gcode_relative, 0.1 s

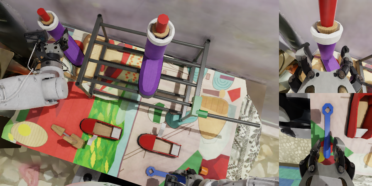R 143 -182 45, -4 47 -88, 100 7 0, 41. L 530 443 146, 90 40 -16, 41 -91 4, 93. Camera 221 -5 960, 21 7 -98, 30 -95 0

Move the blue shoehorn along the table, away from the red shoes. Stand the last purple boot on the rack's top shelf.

T1 G91 G1 X-1.0 Y2.6 Z-3.9 A0.0 B0.0 C0.0 S40.1
T2 G91 G1 X3.8 Y2.2 Z-0.8 A0.0 B0.0 C0.0 S93.7
